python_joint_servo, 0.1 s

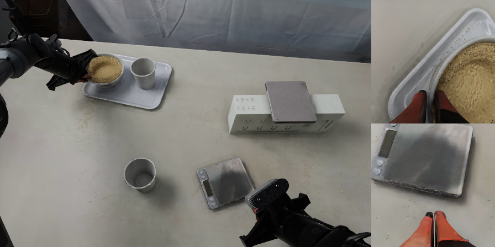R joints 39 78 -15 0 0 0, 196 -142 53, 42 31 -85, 63 -78 3, 2. L joints 11 131 -98 -23 41 -11, 531 369 56, 44 -13 -89, 54 -75 38, 5. Camera 61 7 642, 50 6 -86, 12 -99 0
right.servo_j([0.679, 1.363, -0.269, 0.005, 0.006, -0.001])
right.gripper.move(0.002)
left.servo_j([0.195, 2.289, -1.708, -0.403, 0.713, -0.198])
left.gripper.move(0.005)

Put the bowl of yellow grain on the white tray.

left.servo_j([0.195, 2.289, -1.708, -0.401, 0.713, -0.198])
left.gripper.move(0.030)
